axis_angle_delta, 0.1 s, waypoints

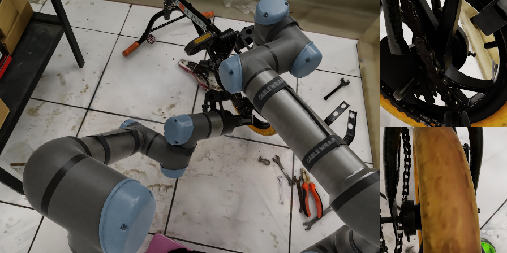R 553 -269 259, 4 -18 -98, 51 -84 18, 45. L 466 -234 188, 39 -78 -50, -36 -62 69, 11. Camera -20 0 1056, 47 -4 -88, -2 -100 3

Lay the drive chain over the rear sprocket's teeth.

right position: 0.0 0.0 0.0; rotation: 0.51 -0.17 -0.84 0.3; gripper: 0.5
left position: 0.1 -1.1 -0.2; rotation: -0.38 -0.59 -0.71 0.7; gripper: 0.0
